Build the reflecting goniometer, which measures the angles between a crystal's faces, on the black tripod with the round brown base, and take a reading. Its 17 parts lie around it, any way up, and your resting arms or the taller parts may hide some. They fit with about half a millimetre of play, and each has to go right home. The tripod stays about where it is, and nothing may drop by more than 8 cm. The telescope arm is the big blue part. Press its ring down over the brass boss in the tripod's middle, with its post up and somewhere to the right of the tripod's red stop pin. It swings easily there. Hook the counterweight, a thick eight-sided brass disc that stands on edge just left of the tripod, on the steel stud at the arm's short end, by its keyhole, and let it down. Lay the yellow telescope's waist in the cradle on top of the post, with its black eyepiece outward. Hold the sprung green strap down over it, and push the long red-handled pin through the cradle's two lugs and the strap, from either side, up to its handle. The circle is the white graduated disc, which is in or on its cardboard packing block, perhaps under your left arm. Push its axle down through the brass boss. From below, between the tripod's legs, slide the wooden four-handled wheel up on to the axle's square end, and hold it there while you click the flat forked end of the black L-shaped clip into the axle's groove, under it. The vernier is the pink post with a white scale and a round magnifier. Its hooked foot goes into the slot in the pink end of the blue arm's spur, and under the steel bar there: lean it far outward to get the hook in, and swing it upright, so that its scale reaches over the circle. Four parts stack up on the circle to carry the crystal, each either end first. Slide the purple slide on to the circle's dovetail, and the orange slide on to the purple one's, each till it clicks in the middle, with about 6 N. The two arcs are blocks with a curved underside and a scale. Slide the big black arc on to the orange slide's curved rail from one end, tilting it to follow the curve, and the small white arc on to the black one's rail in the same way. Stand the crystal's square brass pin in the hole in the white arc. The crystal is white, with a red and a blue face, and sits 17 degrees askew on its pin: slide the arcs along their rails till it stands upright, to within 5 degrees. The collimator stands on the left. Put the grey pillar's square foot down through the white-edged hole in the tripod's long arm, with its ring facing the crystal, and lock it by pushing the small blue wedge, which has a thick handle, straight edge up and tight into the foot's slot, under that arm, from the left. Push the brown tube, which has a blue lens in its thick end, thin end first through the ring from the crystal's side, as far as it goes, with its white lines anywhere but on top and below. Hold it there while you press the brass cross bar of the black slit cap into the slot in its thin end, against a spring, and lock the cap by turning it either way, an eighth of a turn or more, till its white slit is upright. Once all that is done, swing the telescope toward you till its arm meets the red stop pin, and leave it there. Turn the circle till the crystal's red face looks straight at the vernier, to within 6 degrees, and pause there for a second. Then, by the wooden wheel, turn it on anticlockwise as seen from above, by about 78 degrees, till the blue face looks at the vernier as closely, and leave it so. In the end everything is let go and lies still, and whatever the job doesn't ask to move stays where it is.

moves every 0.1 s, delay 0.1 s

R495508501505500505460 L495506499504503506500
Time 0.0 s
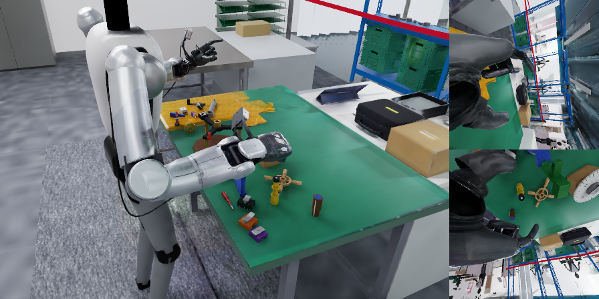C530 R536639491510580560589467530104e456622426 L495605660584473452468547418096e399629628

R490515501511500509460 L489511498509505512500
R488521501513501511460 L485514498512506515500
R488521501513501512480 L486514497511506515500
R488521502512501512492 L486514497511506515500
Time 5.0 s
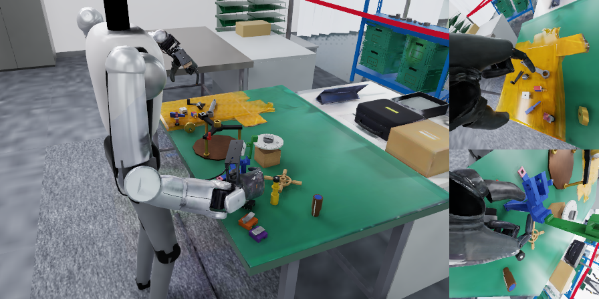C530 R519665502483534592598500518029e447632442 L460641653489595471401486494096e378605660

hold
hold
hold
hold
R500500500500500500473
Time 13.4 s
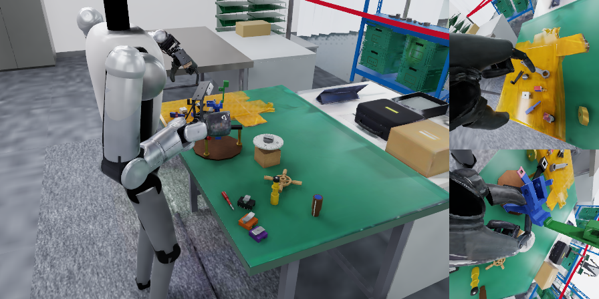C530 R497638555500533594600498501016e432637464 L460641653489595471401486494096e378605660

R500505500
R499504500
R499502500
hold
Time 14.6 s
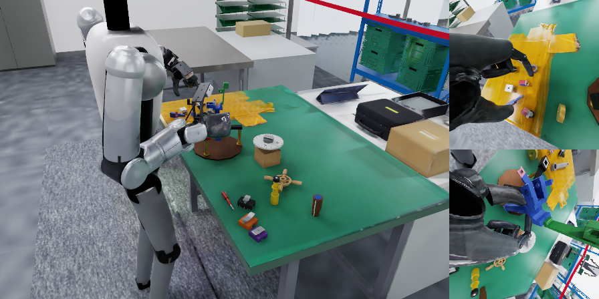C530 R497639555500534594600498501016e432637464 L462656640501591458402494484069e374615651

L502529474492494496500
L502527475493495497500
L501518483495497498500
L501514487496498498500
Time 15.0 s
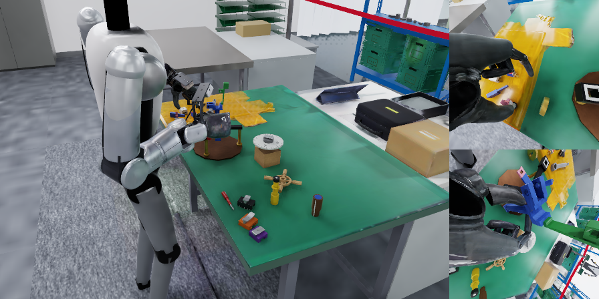C530 R497639555500534594600498501016e432637464 L463665632508587452402497478069e372621645

L502514489497497498500
L501514487496497498500
L501511489497498498500
L500509491498499499500
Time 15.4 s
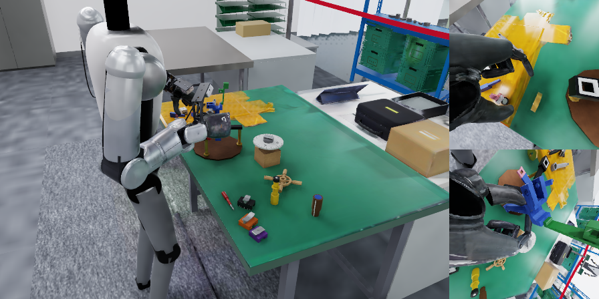C530 R497639555500534594600498501016e432637464 L464670628513585448403499475069e372624641

L501507493498499499500
L501506494498499499500
L501505495498499499500
L501505495
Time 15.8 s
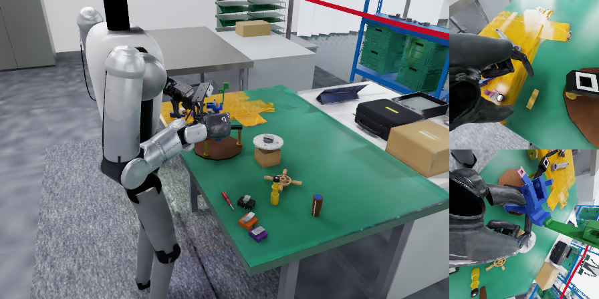C530 R497639555499534594600498501016e432637464 L464672625515583446404500473069e371625639

L501505495499499500500
L501505495498498499500
L500503497
L500502499
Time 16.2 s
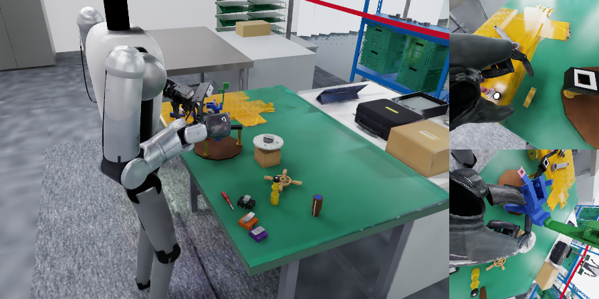C530 R497639555499534594600498501016e432637464 L464674624516582445404500472069e371626638

hold
hold
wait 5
L501506496500500500489
L502511493500500500489
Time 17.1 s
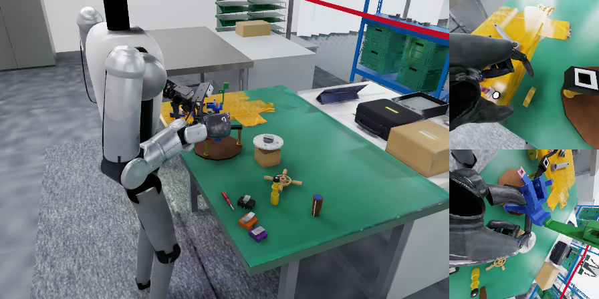C530 R497639555499534594600498501016e432637464 L464674624517582445404500471068e372626637

L501510492500501501495
L501508494
L501508494
L501508494
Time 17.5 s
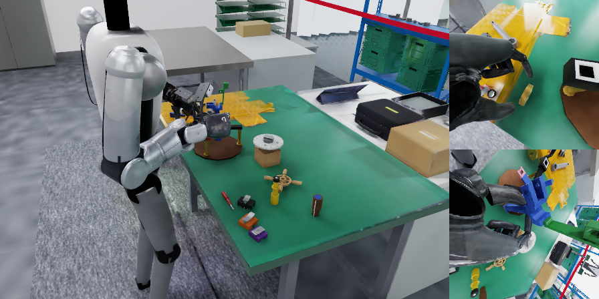C530 R497639555499534594600498501016e432637464 L465678621516582445404500472060e373628635

L501506495
L501504496
L500504496
L500505496
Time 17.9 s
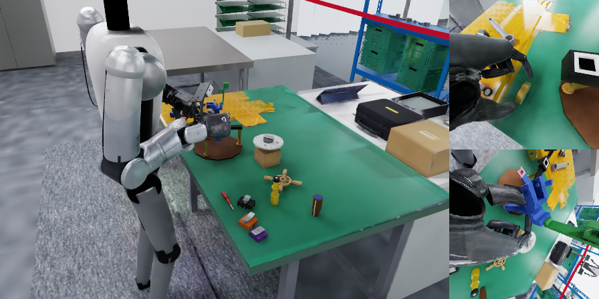C530 R497639555499534594600498501016e432637464 L465680620516582445404500472060e374628634

L500506496
L501504497
L500502498
hold
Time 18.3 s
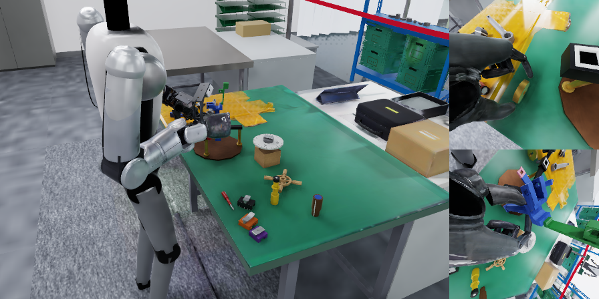C530 R497639555499534594600498501016e432637464 L466682619516582445404500472060e375629633

hold
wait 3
L500500499500499500460
L500500500500499500460
L500500500500500500460
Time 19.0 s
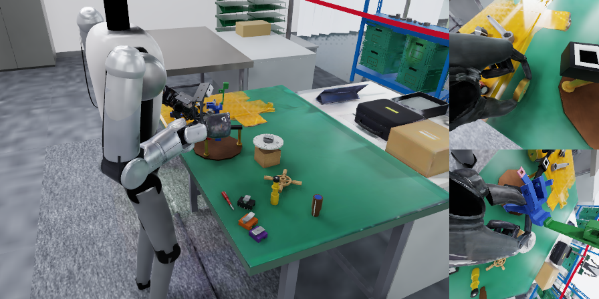C530 R497639555499534594600498501016e432637464 L466682619516582445404500471047e374629633

L500500500500500500460
L500499500500500500460
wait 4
L500487500
L501475501
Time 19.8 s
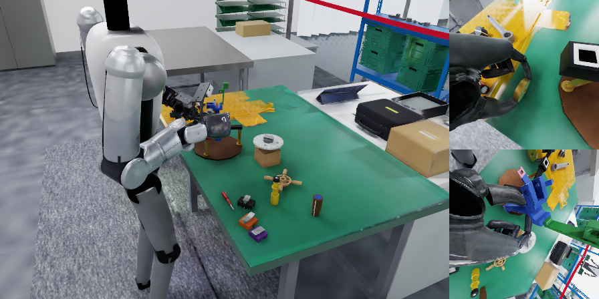C530 R497639555499534594600498501016e432637464 L465681618516582445404500471047e374629633

L505464500
L507459499500502499490
L515452496500504499490
L522448496500505499490
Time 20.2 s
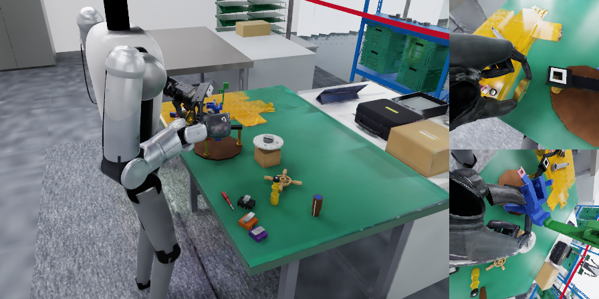C530 R497639555499534594600498501016e432637464 L467667617514582445404499473047e374627636

L528444493500506498490
L530444492501506498490
L534462491500507498490
L537480490500508498490
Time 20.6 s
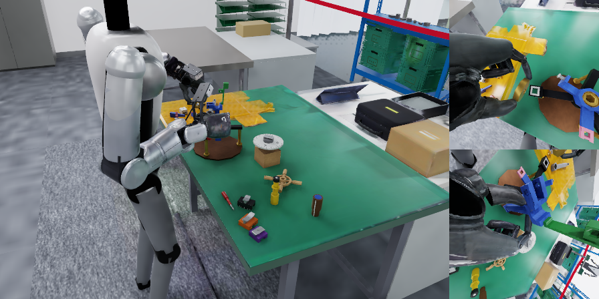C530 R497639555499534594600498501016e432637464 L479646614509582444402499483047e387625639

L533491489500508499490
L520493493500505499490
L514503496500503500490
L513511496500503500490
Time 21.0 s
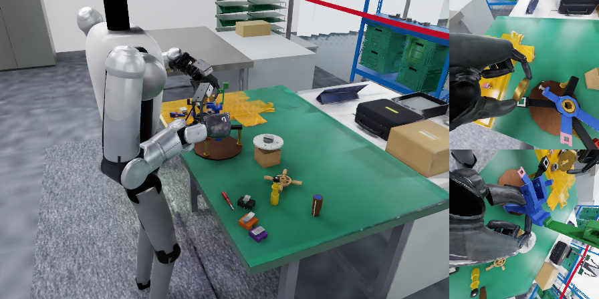C530 R497639555499534594600498501016e432637464 L487644611506582443401500490047e398623639

L514511495500503500490
L512508496
L510506496500502500490
L508505497
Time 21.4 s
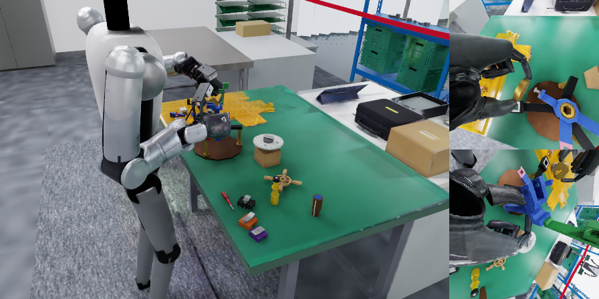C530 R497639555499534594600498501016e432637464 L492649610503582443400499493047e402623637

L506503498500502499490
L505503498
L506503498e506501494
L506503498500501500490e507501493
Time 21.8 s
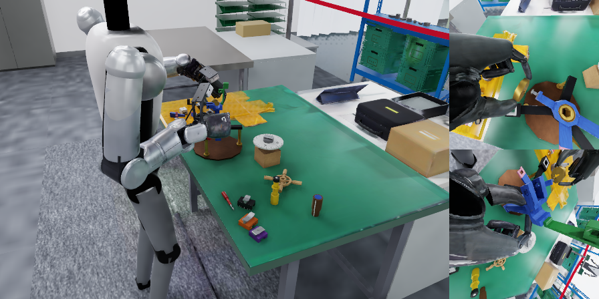C530 R497639555499534594600498501016e432637464 L494651609503582443400500496047e405622637

L505503498
L504502499
L502500499
hold
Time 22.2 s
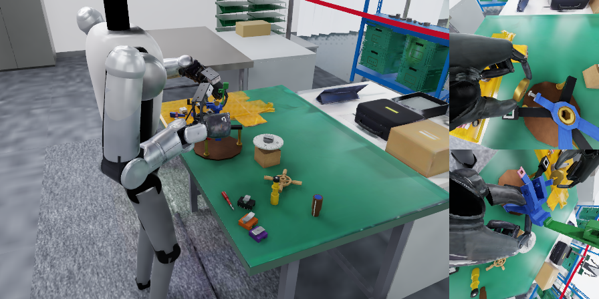C530 R497639555499534594600498501016e432637464 L495652609502582443400500496047e406622635

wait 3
L502498498500501499490
L502497496
L502497495500502498490
L501498497
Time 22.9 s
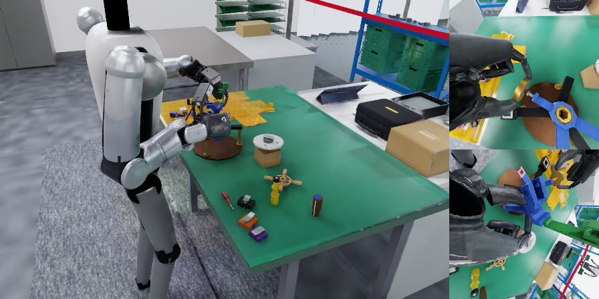C530 R497639555499534594600498501016e432637464 L496651607502582443400501498047e407622635

hold
hold
hold
L500499499501499499490
L500499499502499499490
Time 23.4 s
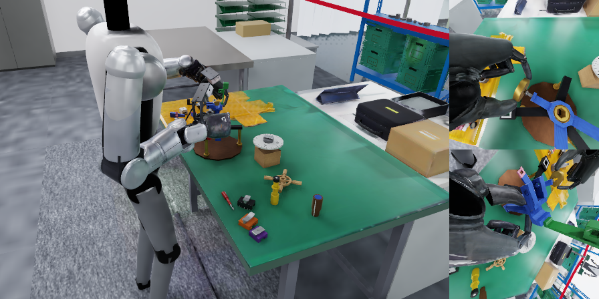C530 R497639555499534594600498501016e432637464 L496650607503583444400503498047e407622635

L499501498
L500501497
L500501497
L500500497
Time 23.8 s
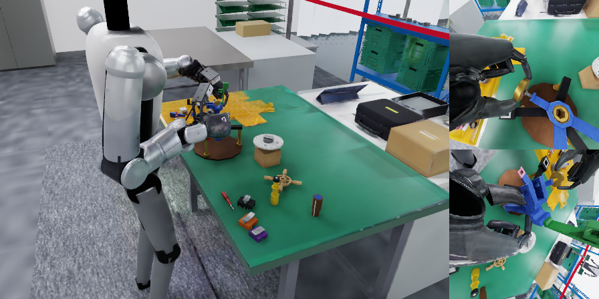C530 R497639555499534594600498501016e432637464 L496651606504583445400503498047e407623634

L500500498
L499500497
L499501497
L499501496
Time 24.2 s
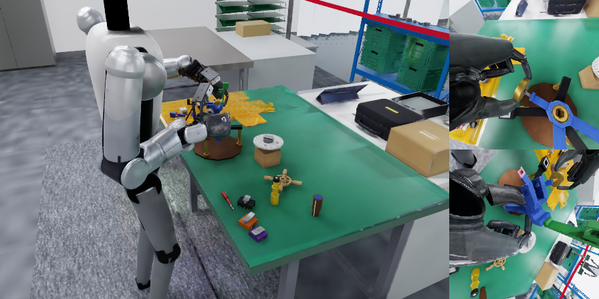C530 R497639555499534594600498501016e432637464 L496651606504583445400503498047e407623634

L500500496
L500500495
L501499494e501504492
L500499493e501505491
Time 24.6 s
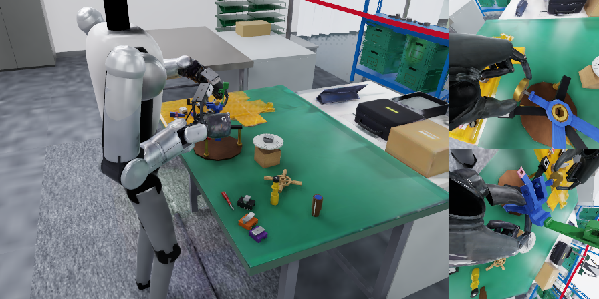C530 R497639555499534594600498501016e432637464 L496651605503584445400502498047e407623634

L501498493
L501498495
L500498495
L500498495
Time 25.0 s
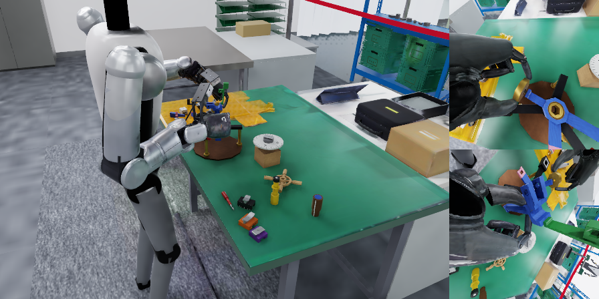C530 R497639555499534594600498501016e432637464 L496651603503584445400502498047e407624631

L501498496
L501498497
L501498497
L500498497
L500498498
L501498498
L501498498
L501498498
L501498498
L501498498
L500498498
L500499499
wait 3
L500499498
L500499497499500499490
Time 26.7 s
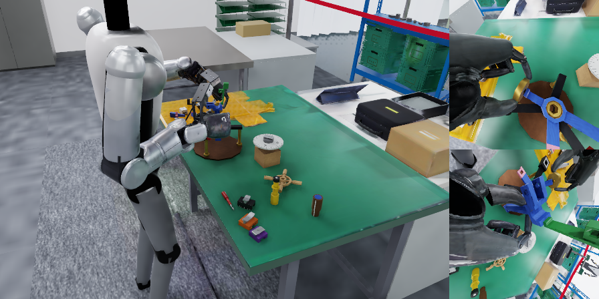C530 R497639555499534594600498501016e432637464 L496651603503583445400502498047e407624631

L500499498
L500501499
L500502499
L500502499
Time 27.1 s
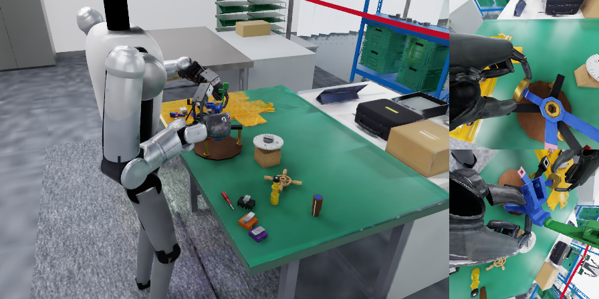C530 R497639555499534594600498501016e432637464 L496651602504583444400503498047e407625631

L500503500
L501503500
L500503499
L499503499
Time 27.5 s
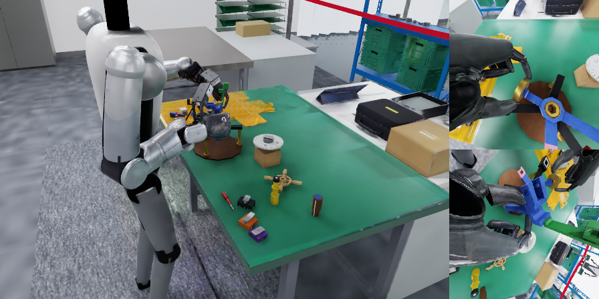C530 R497639555499534594600498501016e432637464 L496651602504583444400504498047e407625631

L498503499e499504494
L497503499e498504493
L498504499
L499504499
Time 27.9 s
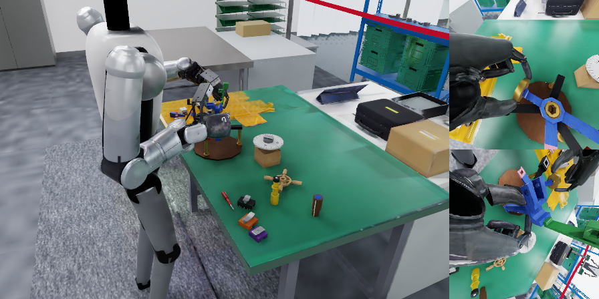C530 R497639555499534594600498501016e432637464 L496651602505583444400504497047e406625629

L499505499
L499505499
L499504499
L498504499
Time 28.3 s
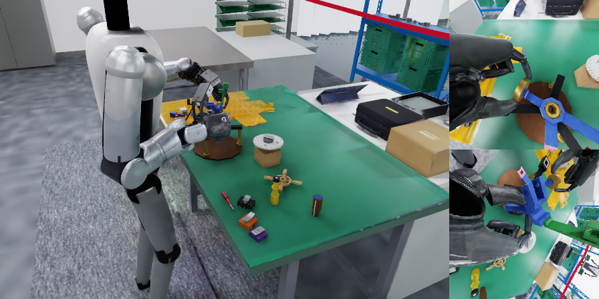C530 R497639555499534594600498501016e432637464 L497651602505583444400504497047e407625629

L498504499
L498504499
L498504499
L498504499
L498503499
L499503500
L499502500
L499502499
L499502499
L499502500
L499502500
L499502499
L499502499
L499502500
L499502500
L498501500500501502490
L498499500500501503490
L498499500
hold
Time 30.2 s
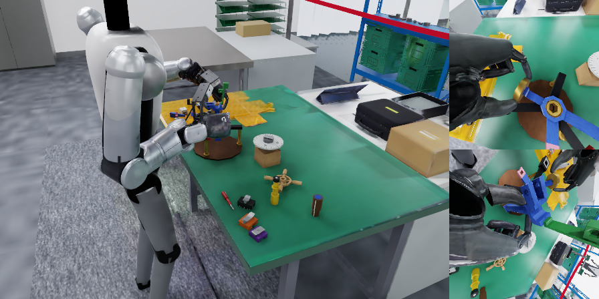C530 R496639555499534594600498501016e432637464 L496652602502583444400502498047e407625629

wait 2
L499500500
hold
L499501500
hold
L499502500e500503494
L500503500e500503493
L500503500
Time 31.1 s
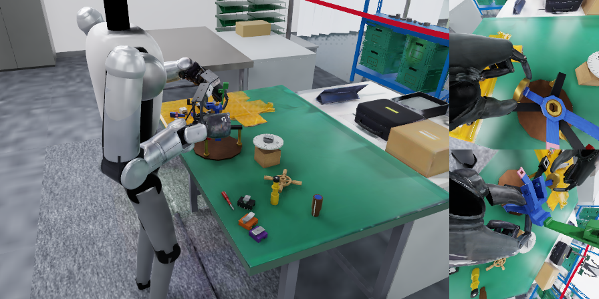C530 R496639555499534594600498501016e432637464 L496652602503583444400502498047e407626628

L500504500
L499503500
L499503500
L499503500
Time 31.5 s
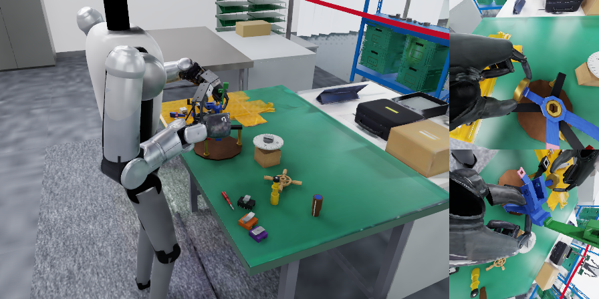C530 R496639555499534594600498501016e432637464 L496652602503583444400502498047e407626627

L499503500
L499503500
L499503500
L499503500
L499502500
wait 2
L499503500
L500504501
L500505501
L500504500
L500503500
L500503500
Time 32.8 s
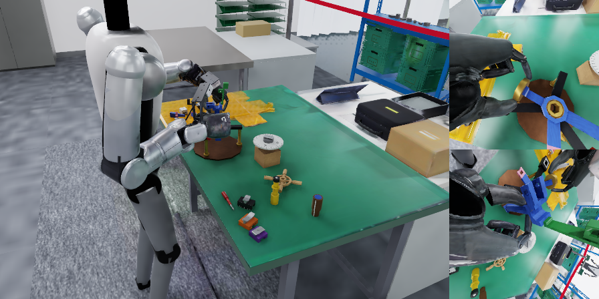C530 R496639555499534594600498501016e432637464 L496654602502583444400502498047e407626627

L500502501
L500502501
hold
hold
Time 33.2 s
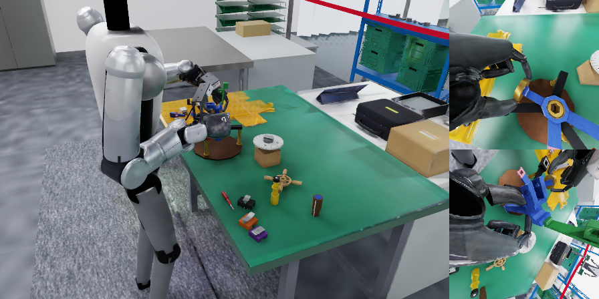C530 R496639555499534594600498501016e432637464 L496655602502583444400502498047e407626627

hold
hold
L500500501501500499522
L500500501501500499522
L500501501501499500519
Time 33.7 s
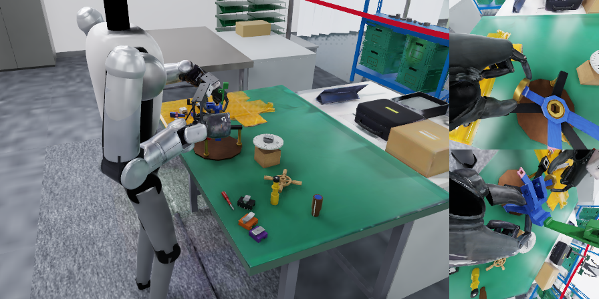C530 R496639555499534594600498501016e432637464 L496655602502583444400502499052e407626627

L501499503501499500505
L501498503
L502497503
L502498503
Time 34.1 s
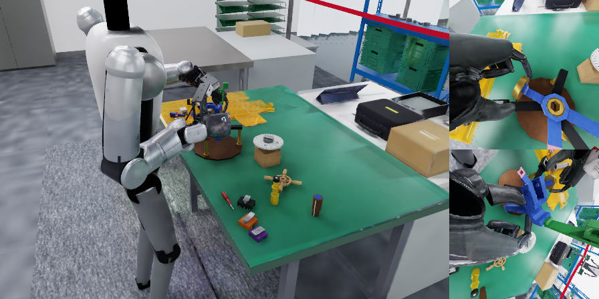C530 R496639555499534594600498501016e432637464 L495655601502583444400501499060e406626627

L502498503
L502498503
L502498503
L502498503
L502498503
L501498502
L501499502
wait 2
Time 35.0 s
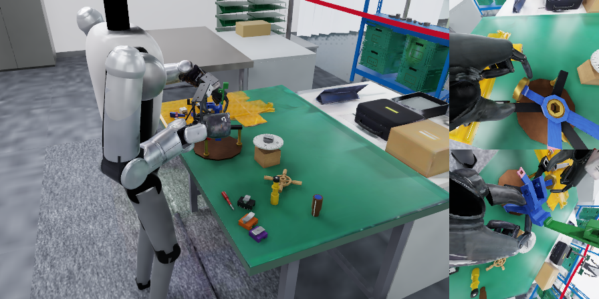C530 R496639555499534594600498501016e432637464 L496655602503583445400502498060e406626628

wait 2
L499491507
L499482512
L496471521499499498500
L492466527498498498500
L486472529497495496500
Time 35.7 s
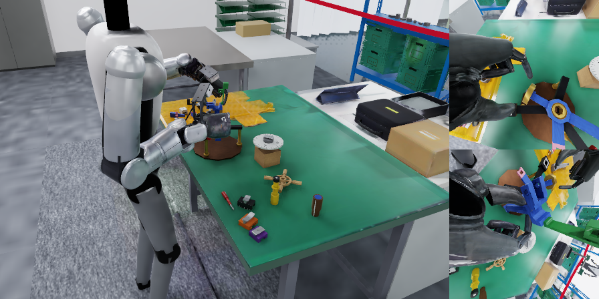C530 R496639555499534594600498501016e432637464 L494647608504582444400503497060e405625630

L481479526496494495500
L478485524496494496500
L478485524496494496500
L478485523495494495500e475506501
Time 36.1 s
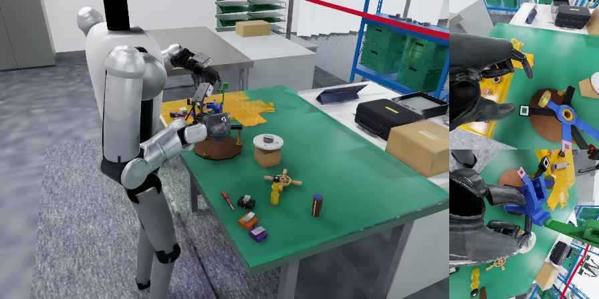C530 R496639555499534594600498501016e432637464 L487636620515578439401510488060e396626635

L479487522495494496500e477505499
L486492513497497498500
L488493511498497498500
L489492510498497497500
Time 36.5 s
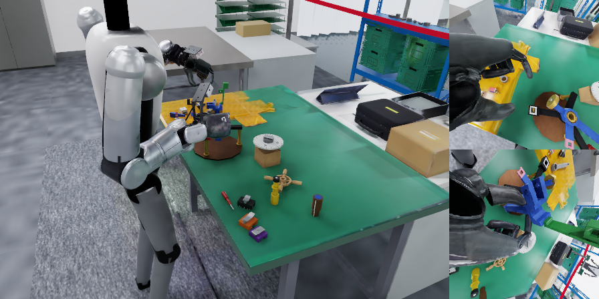C530 R496639555499534594600498501016e432637464 L481632626522574437403513482060e390627635

L489493511498497498500
L491494508498498498500
L493496507
L494497505499499499500
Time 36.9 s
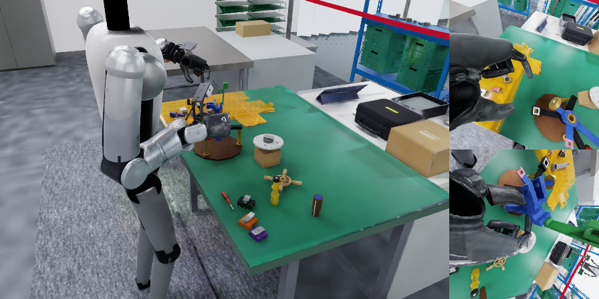C530 R496639555499534594600498501016e432637464 L478630630527572436404516478060e386627636

L495496504
L495497503499499499500
L496497503
L496497503498499499500
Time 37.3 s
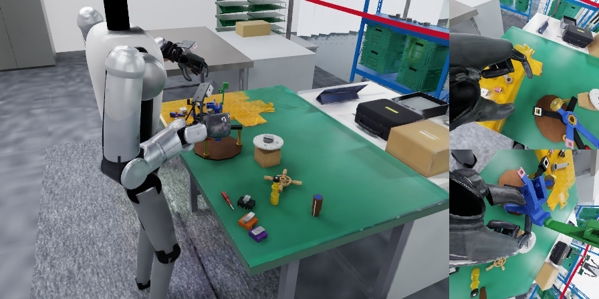C530 R496639555499534594600498501016e432637464 L476628632529571436404517476060e384627636

L496497503
L497499501
hold
hold
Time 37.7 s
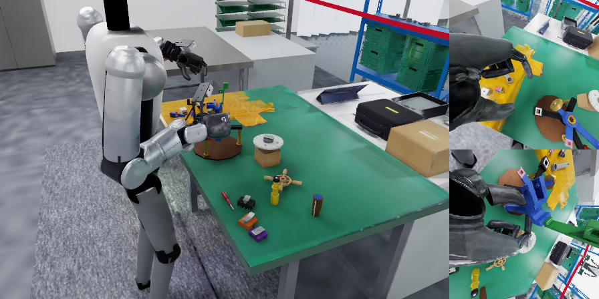C530 R496639555499534594600498501016e433637464 L475628633530570435405517475060e383627637

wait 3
R508500500500493499490
R515500501500485499490
R518500502499482499490
R518500503499483499490
R518500504499483499490
